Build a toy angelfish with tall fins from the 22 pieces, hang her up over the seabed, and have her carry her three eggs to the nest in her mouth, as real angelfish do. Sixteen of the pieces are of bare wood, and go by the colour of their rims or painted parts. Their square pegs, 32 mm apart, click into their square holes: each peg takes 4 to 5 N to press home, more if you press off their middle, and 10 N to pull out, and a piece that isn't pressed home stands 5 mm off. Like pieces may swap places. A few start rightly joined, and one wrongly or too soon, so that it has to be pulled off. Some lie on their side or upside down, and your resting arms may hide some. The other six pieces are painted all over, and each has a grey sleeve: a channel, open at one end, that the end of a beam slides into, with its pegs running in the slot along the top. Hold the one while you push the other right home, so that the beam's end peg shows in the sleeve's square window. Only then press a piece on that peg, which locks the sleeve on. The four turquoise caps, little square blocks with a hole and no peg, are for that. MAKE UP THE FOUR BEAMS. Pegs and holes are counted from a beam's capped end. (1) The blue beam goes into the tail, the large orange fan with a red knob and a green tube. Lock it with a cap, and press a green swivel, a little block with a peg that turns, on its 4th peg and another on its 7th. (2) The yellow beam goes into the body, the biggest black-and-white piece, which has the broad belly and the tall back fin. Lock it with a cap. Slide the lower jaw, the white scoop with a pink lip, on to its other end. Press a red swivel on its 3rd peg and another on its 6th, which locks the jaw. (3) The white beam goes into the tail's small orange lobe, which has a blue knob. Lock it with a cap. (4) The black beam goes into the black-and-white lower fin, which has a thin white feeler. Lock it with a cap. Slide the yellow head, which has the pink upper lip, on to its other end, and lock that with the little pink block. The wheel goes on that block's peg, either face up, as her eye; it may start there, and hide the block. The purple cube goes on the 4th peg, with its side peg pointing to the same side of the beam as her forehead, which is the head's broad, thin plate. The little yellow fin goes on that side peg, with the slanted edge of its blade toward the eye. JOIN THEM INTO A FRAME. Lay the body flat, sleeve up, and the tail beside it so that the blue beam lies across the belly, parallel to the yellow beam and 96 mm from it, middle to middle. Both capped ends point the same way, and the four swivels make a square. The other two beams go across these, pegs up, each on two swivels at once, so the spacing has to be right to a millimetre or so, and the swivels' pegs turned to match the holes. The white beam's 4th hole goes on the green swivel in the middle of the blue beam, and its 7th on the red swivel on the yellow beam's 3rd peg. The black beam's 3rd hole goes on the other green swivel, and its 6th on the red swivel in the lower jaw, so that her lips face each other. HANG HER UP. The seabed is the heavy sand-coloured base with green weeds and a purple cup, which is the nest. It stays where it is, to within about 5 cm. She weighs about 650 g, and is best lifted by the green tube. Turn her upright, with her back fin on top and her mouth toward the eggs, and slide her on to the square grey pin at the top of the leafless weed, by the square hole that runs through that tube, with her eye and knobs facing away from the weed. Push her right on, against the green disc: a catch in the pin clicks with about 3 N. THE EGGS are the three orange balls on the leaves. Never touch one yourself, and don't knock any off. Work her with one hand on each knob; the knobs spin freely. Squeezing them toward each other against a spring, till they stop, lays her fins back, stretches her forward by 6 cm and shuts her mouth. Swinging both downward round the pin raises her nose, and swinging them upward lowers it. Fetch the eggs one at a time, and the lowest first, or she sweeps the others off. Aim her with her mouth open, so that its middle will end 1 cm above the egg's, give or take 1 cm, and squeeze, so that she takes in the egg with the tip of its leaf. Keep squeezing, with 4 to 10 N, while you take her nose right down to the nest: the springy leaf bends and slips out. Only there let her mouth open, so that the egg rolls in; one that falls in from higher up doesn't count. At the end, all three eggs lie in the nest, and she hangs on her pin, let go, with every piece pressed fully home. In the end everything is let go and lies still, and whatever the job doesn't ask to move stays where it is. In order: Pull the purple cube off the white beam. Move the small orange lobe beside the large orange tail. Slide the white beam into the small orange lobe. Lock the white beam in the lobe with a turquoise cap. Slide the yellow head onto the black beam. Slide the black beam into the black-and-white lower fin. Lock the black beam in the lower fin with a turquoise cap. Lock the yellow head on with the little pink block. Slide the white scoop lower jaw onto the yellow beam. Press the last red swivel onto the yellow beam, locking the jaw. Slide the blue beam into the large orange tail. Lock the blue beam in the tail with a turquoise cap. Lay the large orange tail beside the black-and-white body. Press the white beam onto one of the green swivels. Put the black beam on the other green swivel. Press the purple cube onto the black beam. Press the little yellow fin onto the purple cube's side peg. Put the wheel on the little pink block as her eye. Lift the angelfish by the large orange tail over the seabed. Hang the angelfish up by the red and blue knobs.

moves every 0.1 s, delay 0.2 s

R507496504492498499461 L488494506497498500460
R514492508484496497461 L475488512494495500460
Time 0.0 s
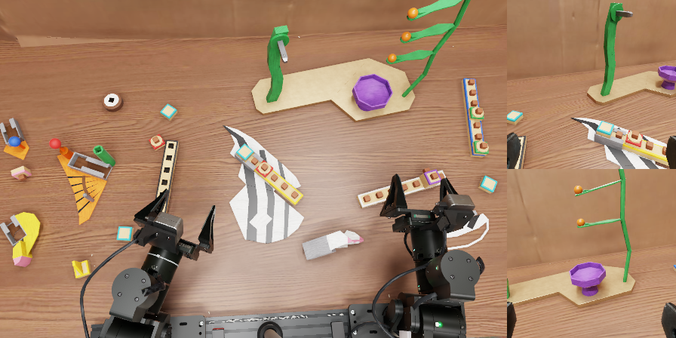C570 R574672312503502600599512497084 L465671301532505595595495468084

R508485507488495497483 L481486509495498500477
R500473508494490496500 L484486508496502499495
R501476509494489496500 L481491510496502499500
R507479511491491495500 L473492514494500500500
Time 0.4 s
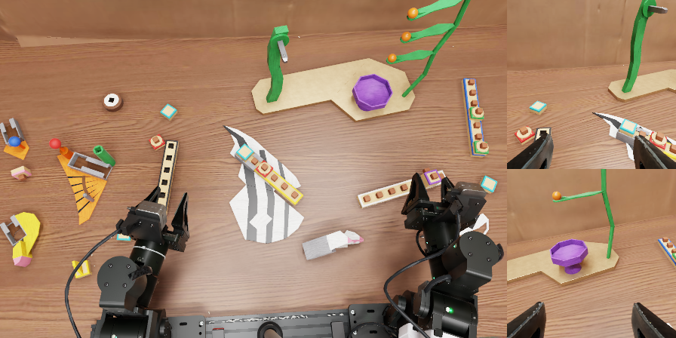C570 R579674313504519598599511494056 L456670305523512597597492478051

R507479512490490495500 L474491515494502500500
R508478513491490494500 L473490516495502501500
R511477514492490493500 L472490516496502501500
R506478510497491493500 L485490510499504502500
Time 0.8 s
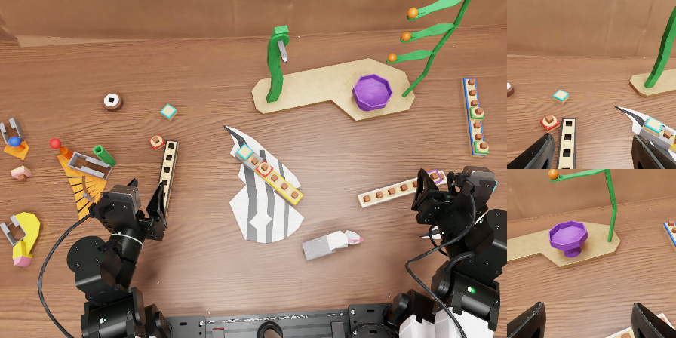C570 R584675316499538593599511496056 L443670310515523596598487487051

R507479511497492493500 L483489511499503502500
R509481511494492493500 L476489514498501502500
R514478515492492493500 L466490518496498502500
R511480512496494493500 L478493512498500502500
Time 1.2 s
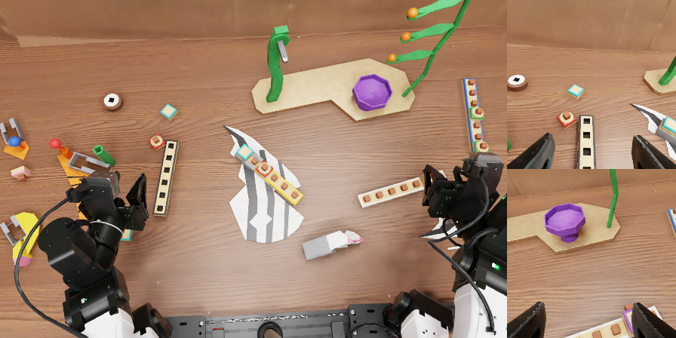C570 R587674318495550587600508501056 L434670314514529595598486490051

R512483512496494493500 L478493511497500503500
R514484512494494493500 L473492513496499502500
R518486515492494493500 L464490518495497503500
R514485512496495493500 L476494512497498502500
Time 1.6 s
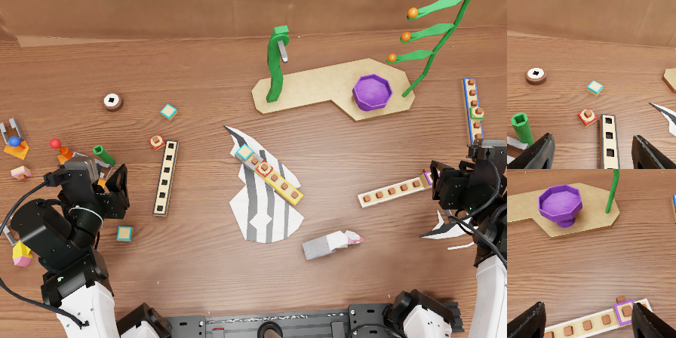C570 R591675320491563577600508506056 L422670319509537592599484497051

R515488512496495492500 L475493512498498503500
R517492511493495493500 L469494514496497502500
R520496513490495493500 L459495518494495502500
R516493511495496493500 L471495512496496503500
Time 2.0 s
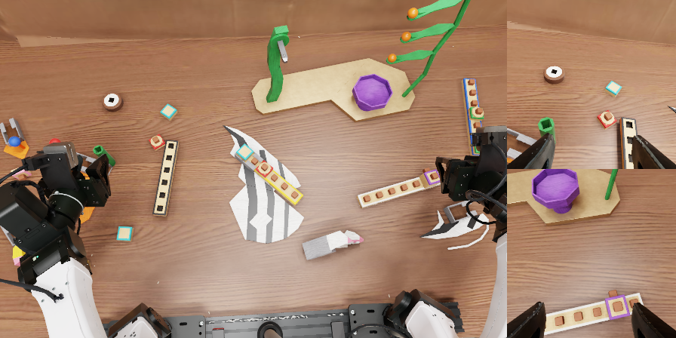C570 R593676322489571570599506509056 L415670323507542590599483500051

R515495510495496492500 L470495512496496503500
R513498509492496493500 L466496514494495503500
R514503511489495493500 L456496518493494503500
R512499510494496493500 L468497512496495503500
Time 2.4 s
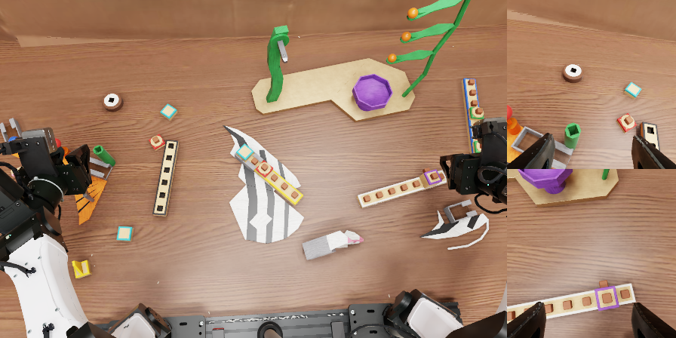C570 R597680323489579560599505512056 L405670328503548587598483506051

R508500510494495493500 L468497511496495503500
R506502509492495494500 L465497513494495502500
R506507510489494494500 L456497517493493503500
R506503509493496494500 L467498511495495503500
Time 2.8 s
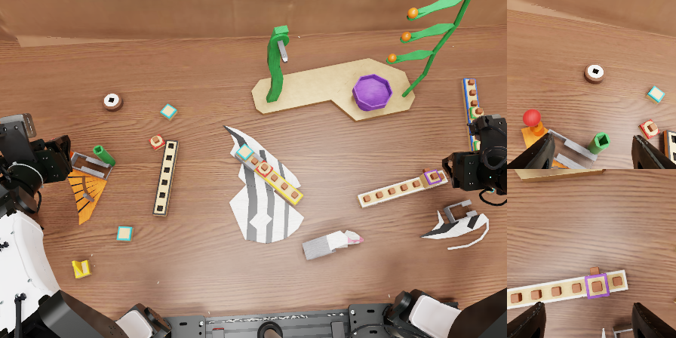C570 R599684323490587549599504514056 L395670332499555584598483512051

R506502509493496494500 L467498510495495503500
R505503508491495494500 L464498513493495502500
R504508509489494494500 L455498517492493503500
R504505508493495495500 L467500511495495503500
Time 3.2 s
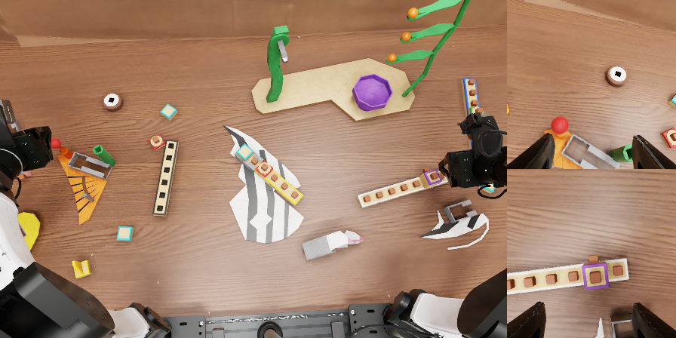C570 R600689323491593536598503518056 L384669337495561579597484519051

R505505508493496494500 L466499510495495503500
R505505509491495494500 L463499511493494502500
R504510509488494494500 L455498516492493502500
R505506509493496495500 L466501510495495502500
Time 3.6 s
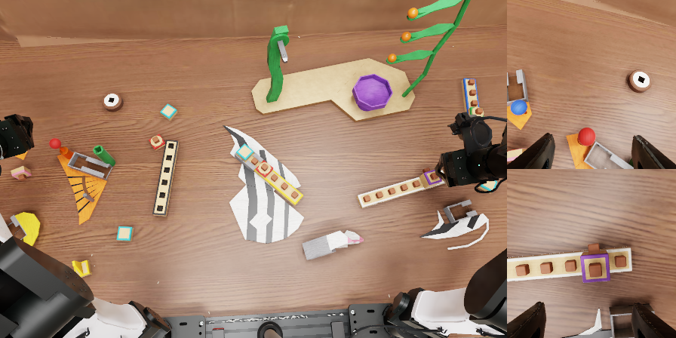C570 R600693322492597523598503521056 L374669341490566574596486525051

R505506509493496495500 L466504510495494503500
R505506509491495495500 L463506511493494502500
R504511509488494495500 L456508515492493501500
R504512509491495495500 L458520513491492501500
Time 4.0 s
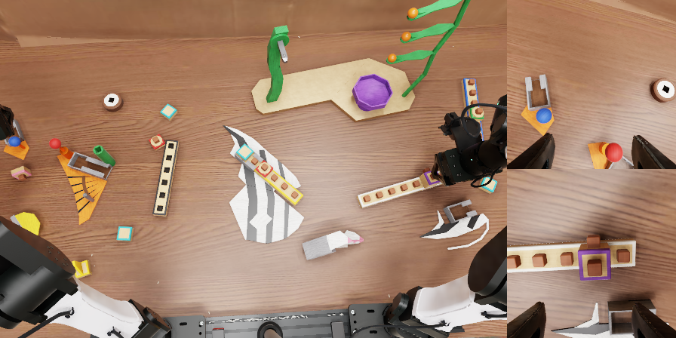C570 R600698322494599510597503524056 L364670346486572568595489531051

R505509509495496495500 L463530509491491501500
R504506509498497496500 L468535506491491501500
R504506510500498497500 L478540502490491501500
R503508511501498498500 L486544500490491500500
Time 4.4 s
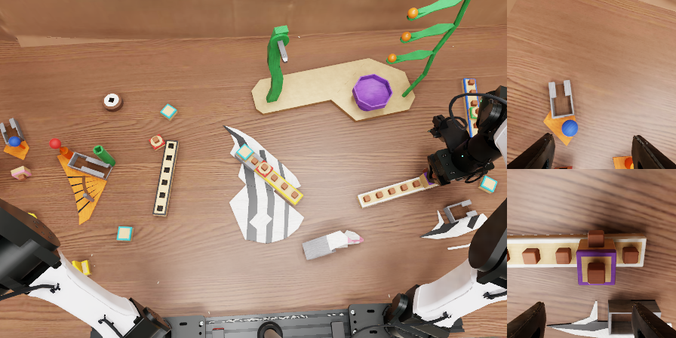C570 R600703321496600499596504527056 L352677350482578560592493538051

R502509511502498498500 L492544499491492500500
R501507509 L494543499492492500500
R499505505 L500543499491493499500
R499504503 L503542499491494498500
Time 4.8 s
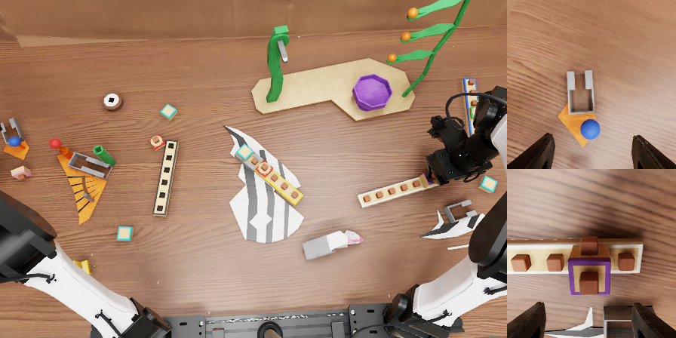C570 R601705323498600500596502527056 L347688349476582552589497546051

R498504503 L502536498493495498500
R498504503 L501531498495497499500
R498504503 L501527498496498499500
R498504503 L502526498497498499500
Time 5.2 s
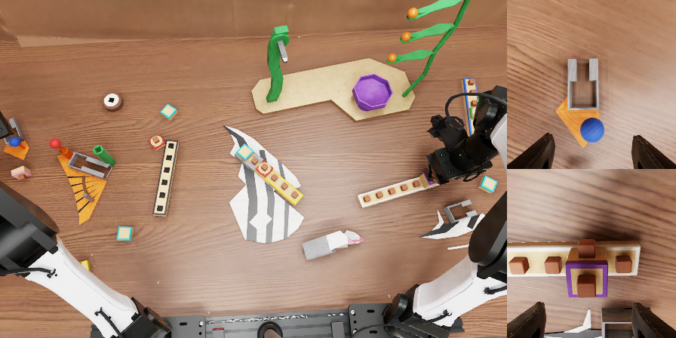C570 R601705323498600500596502527056 L348696350475584547587499549051

R498504503 L503523499497499498500
R499504502 L505523498497499498500
R500502501 L505522499497500498500
L505523499497500498500
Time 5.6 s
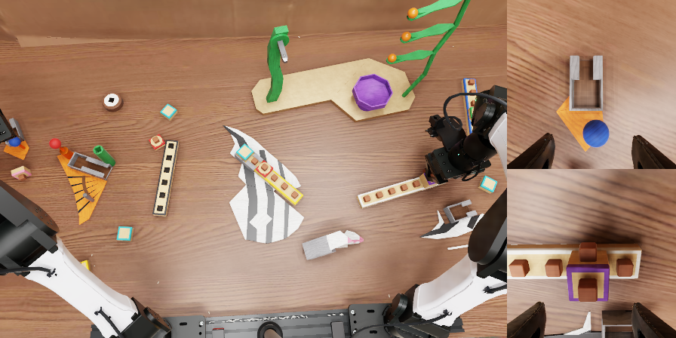C570 R601706324498600500596502528056 L347699349474585546587500550051

L504522500
L504521499498500498500
L505520499497500498500
L505518499497500498500
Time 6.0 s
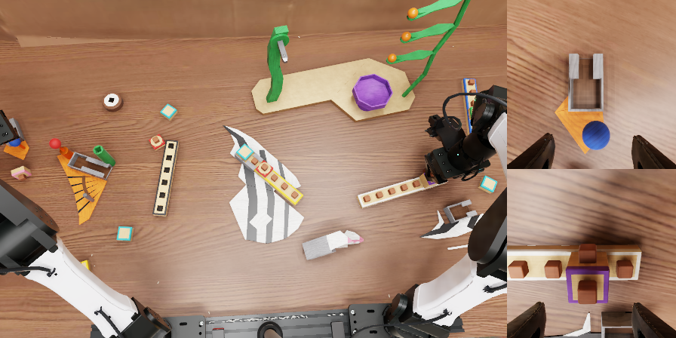C570 R601706324498600500596502528056 L347701349474585546587500550051

L504516499498500498500
L504516499498500498500
L504516499498500498500
L504515499497499498500
L504515499497499498500
L504513499
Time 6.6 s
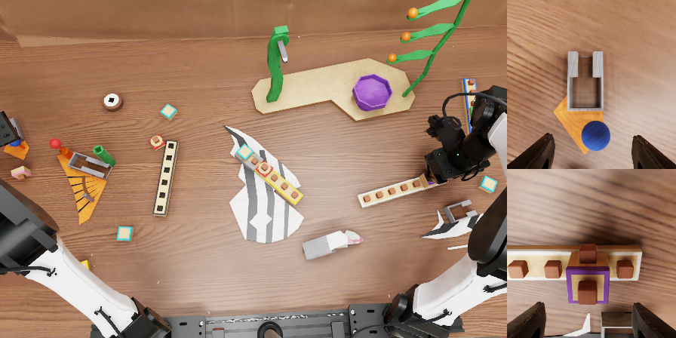C570 R601706324498600499596502529056 L347702349474585546587499550051

L503510499
L503509499
L503508499
L503507499
